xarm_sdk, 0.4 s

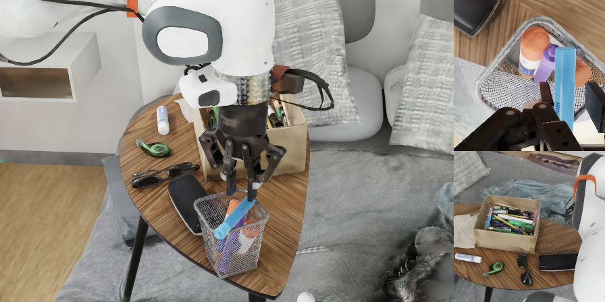R 714 -128 147, -1 0 -100, 88 -48 -1, 32. Camera 656 -1123 820, 3 86 -52, 100 -4 -1
arm.set_servo_cartesian([713.5, -128.0, 147.5, -179.6, 0.0, 61.3])
arm.set_gripper_position(306)

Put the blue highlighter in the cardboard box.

arm.set_servo_cartesian([713.6, -132.8, 127.3, -180.0, -0.2, 62.9])
arm.set_gripper_position(311)
